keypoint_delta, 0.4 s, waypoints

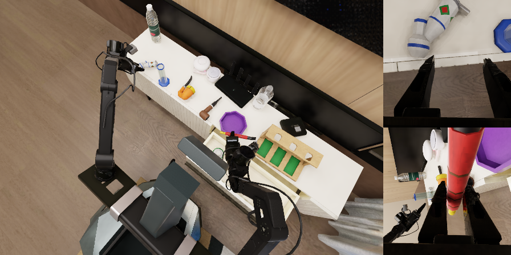R 183 826 252, 8 40 91, 13 91 -40, 15. L -287 910 672, 54 76 37, 70 -17 -69, 55. Camera 1140, 0 94 33, 100 0 0

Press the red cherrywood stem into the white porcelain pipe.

R500500500502514494498486506 L451533531498501505506475527
